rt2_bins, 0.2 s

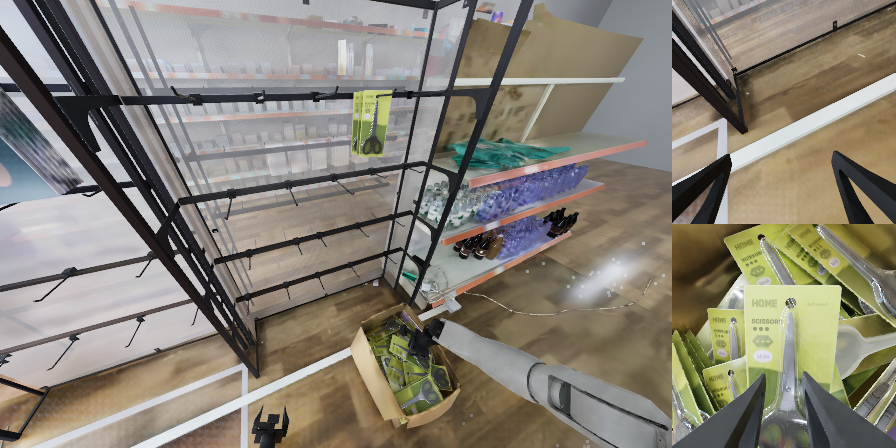R 472 -343 266, 8 37 -92, 82 -55 -15, 33. L 397 294 147, 93 -2 -37, -14 -95 -28, 89. Base. Head -9 35. Camera 158 51 1257, 80 -13 -58, -17 -99 -1

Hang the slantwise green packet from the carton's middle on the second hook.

0 130 129 126 128 128 128 159 128 128 128 128 128 128 2 128 128 128 128 128
